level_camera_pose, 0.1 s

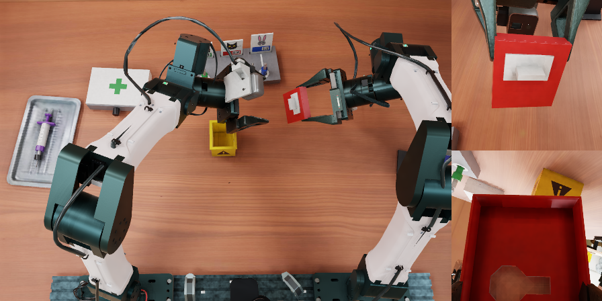R 162 754 357, -88 48 0, 16 30 -94, 68. L 67 733 356, 90 43 8, 4 10 -99, 95. Camera 897, -1 95 32, 100 1 0
R541689339412548500516530406068 L517683339590543508504510401095

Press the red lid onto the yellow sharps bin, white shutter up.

R535683340406535500505513401057 L517682339590543508504510401096
